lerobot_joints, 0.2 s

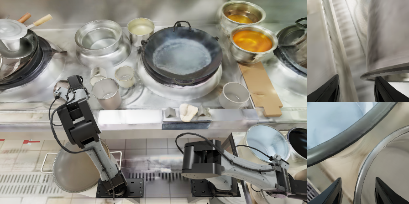R joints -102 51 31 -52 -24 -57, 31 -393 78, 35 -35 -87, -67 -74 3, 43. L joints 27 117 82 -25 -33 -36, 391 509 79, 13 68 -72, 96 -28 -9, 45. Camera -111 40 859, 56 2 -83, -1 -100 -3
{"right_j1.pos": -102.3, "right_j2.pos": 51.2, "right_j3.pos": 30.5, "right_j4.pos": -52.2, "right_j5.pos": -24.3, "right_j6.pos": -56.7, "right_grip.pos": 44, "left_j1.pos": 26.9, "left_j2.pos": 116.7, "left_j3.pos": 81.9, "left_j4.pos": -24.5, "left_j5.pos": -33.3, "left_j6.pos": -35.7, "left_grip.pos": 46}

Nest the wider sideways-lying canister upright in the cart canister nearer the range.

{"right_j1.pos": -103.9, "right_j2.pos": 50.4, "right_j3.pos": 38.8, "right_j4.pos": -61.1, "right_j5.pos": -24.4, "right_j6.pos": -58.2, "right_grip.pos": 45, "left_j1.pos": 28.2, "left_j2.pos": 119.9, "left_j3.pos": 84.9, "left_j4.pos": -21.2, "left_j5.pos": -32.3, "left_j6.pos": -32.7, "left_grip.pos": 45}
